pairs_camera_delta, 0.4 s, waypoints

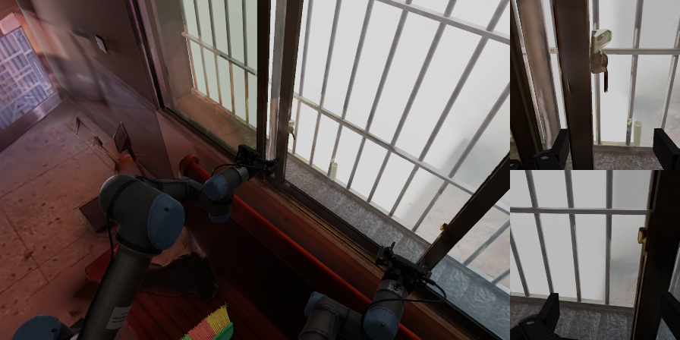R 470 250 1040, 55 -44 71, 82 43 -37, 87. L 58 -60 1299, 62 -40 68, 77 49 -41, 74. Camera 1359, 0 -65 -76

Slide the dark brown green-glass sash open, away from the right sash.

R: position x=-1 y=+0 z=+0 rotation rx=+0.1 ry=+0.0 rz=-0.1 grip=+1 | L: position x=-14 y=+13 z=-16 rotation rx=-0.2 ry=+0.0 rz=+0.3 grip=+14
